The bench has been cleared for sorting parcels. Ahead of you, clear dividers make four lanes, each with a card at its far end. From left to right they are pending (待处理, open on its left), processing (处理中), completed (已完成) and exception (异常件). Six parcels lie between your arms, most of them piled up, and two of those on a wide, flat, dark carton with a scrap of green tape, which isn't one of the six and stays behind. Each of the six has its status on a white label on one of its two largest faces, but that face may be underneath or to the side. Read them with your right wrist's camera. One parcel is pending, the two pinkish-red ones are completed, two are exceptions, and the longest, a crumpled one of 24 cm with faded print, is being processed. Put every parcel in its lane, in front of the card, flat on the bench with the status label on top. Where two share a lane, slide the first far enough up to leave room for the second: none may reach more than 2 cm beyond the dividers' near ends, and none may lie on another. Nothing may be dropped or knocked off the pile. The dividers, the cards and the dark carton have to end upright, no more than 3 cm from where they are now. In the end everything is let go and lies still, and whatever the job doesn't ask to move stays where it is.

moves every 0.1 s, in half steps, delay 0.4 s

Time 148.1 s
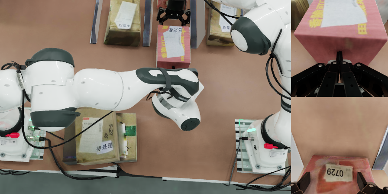C571 R532772424491589456600506493089e588658360 L533771376490555583599507508001e441664312

R517456552498500492500 L509492472478508497540
R517456546498500490500 L511492472472510497540
R517454542498498488500 L511492472468510495540
R517458540500498488500 L507490476462512493540
R519464537500498488500 L507490478458514493540
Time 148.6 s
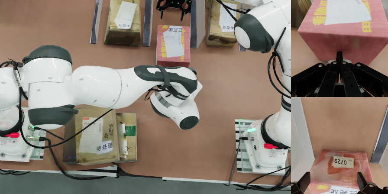C571 R532756431488589456599510493089e591657361 L532771374490561579600507507008e439660315

R519486533500498486500 L505490482454514493529
R521506529500498486500 L506488486454514493516
R521528525500498486500 L508490504466512493500
R519544521500498486500 L511492522478510495500
R519552517500498486500 L515498542486506496500
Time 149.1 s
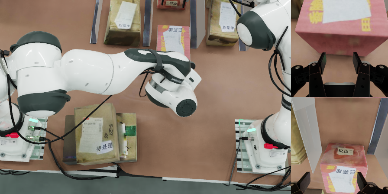C571 R531741434487588455599511493089e593657362 L532771373496577564600505501068e435654320

R519552517500498486500 L522502555488502498500
R520550515500498486500 L523502545492502498500
R517544518502498488500 L530500561494502498500
R510534516502498490500 L534502571494502496500
R504520510 L538504559496502496500
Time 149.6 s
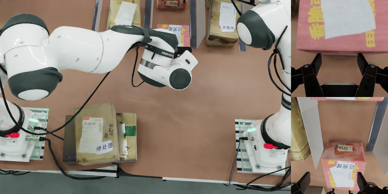C571 R532739436488588455599509493089e593659364 L530769381499587550600502498072e430649329

R500506506 L540508569496504496500
R500496502 L540512571496504496500
R500492500 L542514561496506498500
R502494498 L542514559496506498500
R502498496 L542512553496508496500
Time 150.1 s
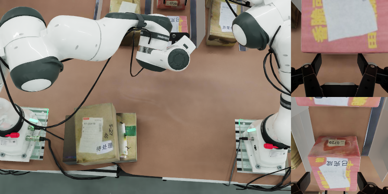C571 R534745438493589455600504494089e592663366 L529767393499588547600502499071e429650335

R502500496 L541512547496508496500
R502500496 L539512541498508496500
R502500496 L539510535498506496500
R502500496 L539510523
R502500496 L539510519
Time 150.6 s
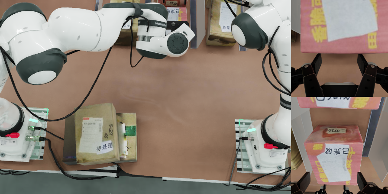C571 R533744438493589455600504494089e591664366 L529768404500589545600502497071e429652340

R502500496 L538510517502504498500
R502500496 L537510521
R502500496 L537510523
R502500496 L535510527502506500500
R502498496 L535510523502506500500
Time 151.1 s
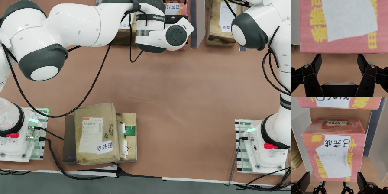C571 R533744438493589455600504494089e591664366 L529768407500590544600501497071e429653342

L535510519
R500496498 L534510513
R500496500 L534510509
L532510509
L532508509
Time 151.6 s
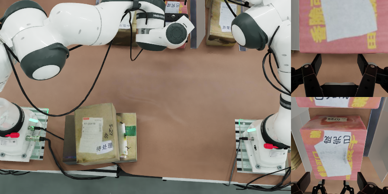C571 R534745438494589455600504494089e591664366 L530768410500589545600502496071e429654343

L532506507
L528500507
L522492505
L514488506
L504486502
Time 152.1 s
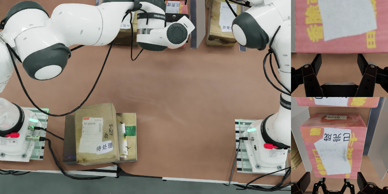C571 R534744437493589455600504494089e592663366 L531770410501589545600502494071e430656343

L498490500
L494494498
L494496498
L494496496
L494496496
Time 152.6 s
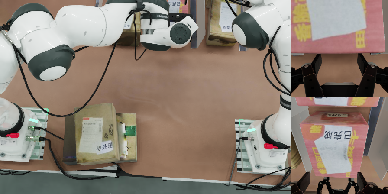C571 R534744437494589455600504494089e592663366 L535770411502589545600501494071e432658344

L494496496
L494496496
L494496496
L494498496
L494498496
L494500496
L494502496
L496502496
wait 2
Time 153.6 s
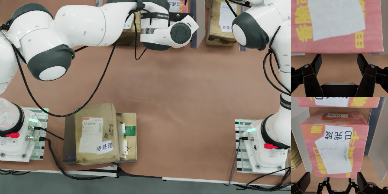C571 R534744438493589455600504494089e592663366 L534769411502589545600501494071e432658344

hold
hold
hold
R498500498 L500486492
R496500496 L497472482
